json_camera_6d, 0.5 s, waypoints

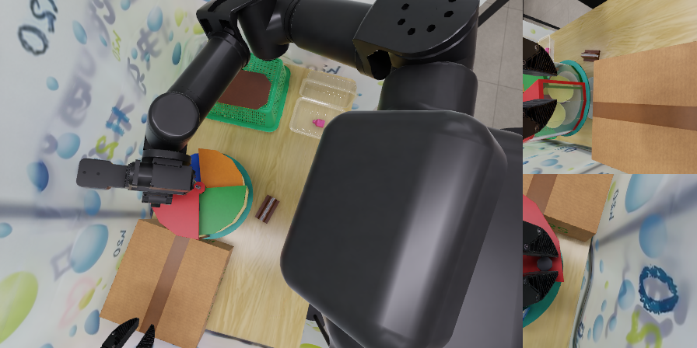R -258 37 662, -41 13 90, 6 -98 17, 16. L -242 314 551, 25 -38 89, -93 -34 12, 27. Camera 973, 0 -16 -99
{"right": {"position": [-0.258, 0.037, 0.662], "rotation": [-0.911, -0.120, -0.395, 0.056, -0.984, 0.170], "gripper": 0.016}, "left": {"position": [-0.242, 0.314, 0.551], "rotation": [-0.255, 0.860, 0.442, -0.934, -0.337, 0.116], "gripper": 0.027}}

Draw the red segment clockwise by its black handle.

{"right": {"position": [-0.241, -0.016, 0.671], "rotation": [-0.750, -0.577, -0.322, 0.567, -0.812, 0.135], "gripper": 0.011}, "left": {"position": [-0.242, 0.314, 0.550], "rotation": [-0.254, 0.860, 0.442, -0.934, -0.336, 0.117], "gripper": 0.028}}
